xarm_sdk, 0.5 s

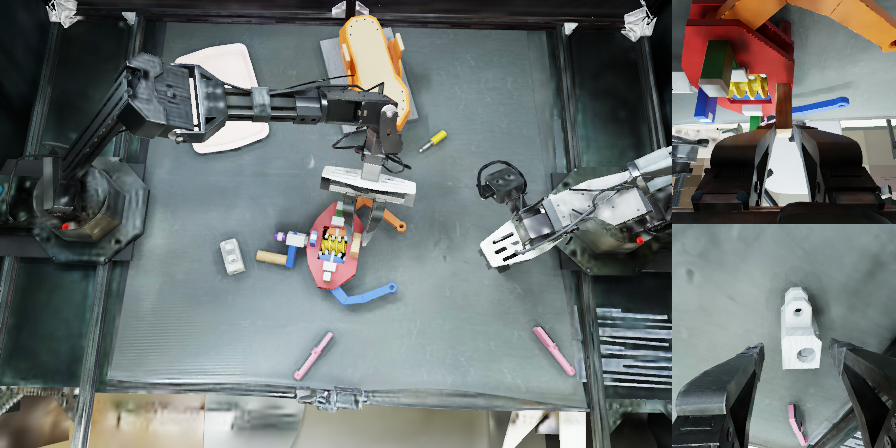R -77 -280 51, -1 0 -100, 43 -90 0, 50. L -62 -15 85, -71 12 -69, -16 -99 -1, 14. Camera -284 22 937, 28 0 -96, 2 -100 1
right.set_servo_cartesian([-77.3, -280.3, 51.1, -179.8, 0.2, 25.6])
right.set_gripper_position(616)
left.set_servo_cartesian([-61.6, -15.4, 85.2, -179.5, 46.4, -9.1])
left.set_gripper_position(170)

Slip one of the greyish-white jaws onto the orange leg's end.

right.set_servo_cartesian([-74.7, -281.9, 47.9, -180.0, 0.2, 25.1])
right.set_gripper_position(623)
left.set_servo_cartesian([-64.7, -13.7, 80.5, -178.3, 46.1, -9.0])
left.set_gripper_position(0)
